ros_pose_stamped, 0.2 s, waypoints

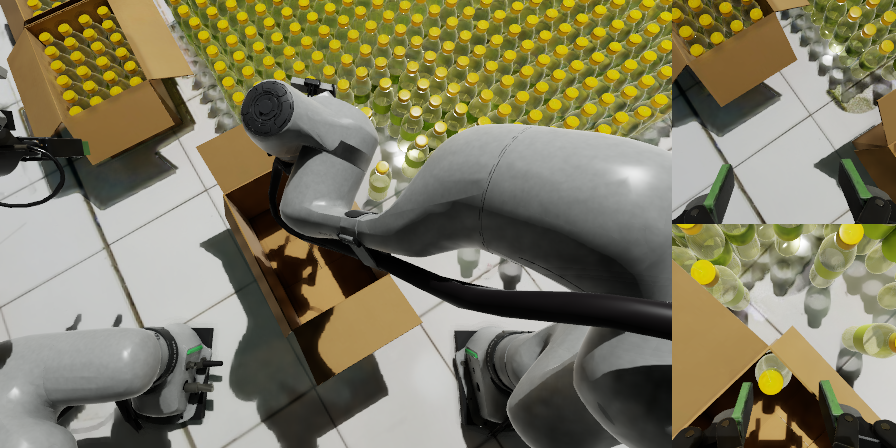R 417 34 239, 31 -6 -95, -20 -98 -1, 60. L 349 446 403, 48 1 -88, 1 -100 0, 91. Camera 59 -45 929, 28 4 -96, 1 -100 -4
right_pose: {position: {x: 0.4173, y: 0.0339, z: 0.2387}, orientation: {x: 0.982, y: -0.100, z: 0.159, w: 0.013}}
right_gripper: {position: 0.0601}
left_pose: {position: {x: 0.3487, y: 0.4456, z: 0.4027}, orientation: {x: -0.968, y: -0.005, z: -0.249, w: 0.002}}
left_gripper: {position: 0.0908}

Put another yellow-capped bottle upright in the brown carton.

right_pose: {position: {x: 0.4145, y: -0.0212, z: 0.2357}, orientation: {x: 0.988, y: -0.009, z: 0.156, w: 0.003}}
right_gripper: {position: 0.0598}
